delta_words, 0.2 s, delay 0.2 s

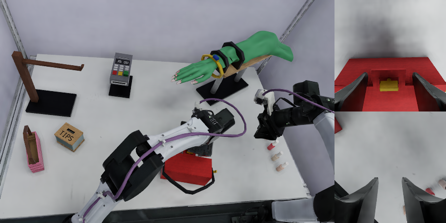R 451 666 445, -47 83 30, 55 1 83, 35. L 229 770 402, 6 91 41, 99 -1 -11, 67. Camera 859, 15 80 58, 98 -18 0

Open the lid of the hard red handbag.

R right 0 tipaway 0 close 1 L away 1 tipaway 0 close 3
